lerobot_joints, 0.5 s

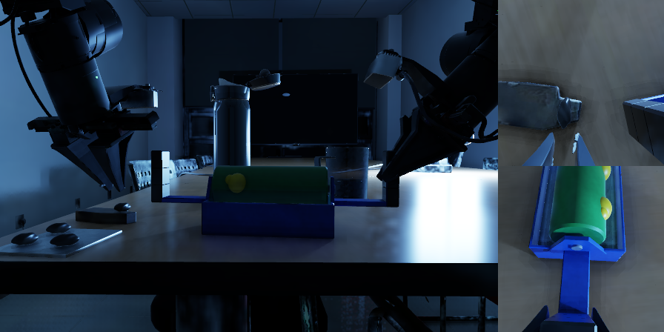R joints 5 121 95 -51 -44 -74, 430 -143 70, 6 70 -72, 99 -10 -2, 28. L joints -14 112 83 -32 3 8, 457 184 55, 44 -17 -88, -36 -93 0, 15. Camera -48 -3 92, 100 4 -4, 4 -100 0
{"right_j1.pos": 5.0, "right_j2.pos": 120.8, "right_j3.pos": 94.8, "right_j4.pos": -51.2, "right_j5.pos": -43.9, "right_j6.pos": -73.7, "right_grip.pos": 33, "left_j1.pos": -14.0, "left_j2.pos": 112.4, "left_j3.pos": 83.0, "left_j4.pos": -31.7, "left_j5.pos": 2.7, "left_j6.pos": 8.2, "left_grip.pos": 18}

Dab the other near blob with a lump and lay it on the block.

{"right_j1.pos": 5.0, "right_j2.pos": 120.8, "right_j3.pos": 94.8, "right_j4.pos": -51.2, "right_j5.pos": -43.9, "right_j6.pos": -73.7, "right_grip.pos": 0, "left_j1.pos": -15.3, "left_j2.pos": 102.5, "left_j3.pos": 71.3, "left_j4.pos": -36.6, "left_j5.pos": 3.9, "left_j6.pos": 14.6, "left_grip.pos": 19}
